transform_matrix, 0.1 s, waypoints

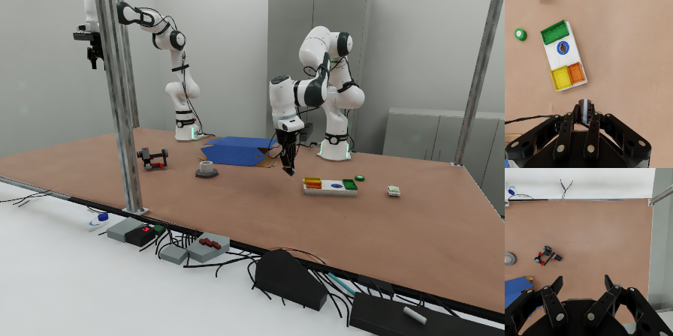R 575 -584 480, 4 -7 -100, -3 -100 7, 89. L 599 460 110, -15 11 -98, 99 5 -15, 31. Camera 1665 804 487, -85 -41 -32, -43 90 0
right matrix: 0.999 -0.030 0.037 0.575 -0.027 -0.997 -0.074 -0.584 0.039 0.073 -0.997 0.480; gripper: 0.089
left matrix: -0.035 0.988 -0.152 0.599 0.993 0.051 0.107 0.460 0.114 -0.147 -0.983 0.110; gripper: 0.031

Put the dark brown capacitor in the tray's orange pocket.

left matrix: -0.086 0.986 -0.143 0.580 0.964 0.119 0.236 0.481 0.250 -0.117 -0.961 0.119; gripper: 0.000
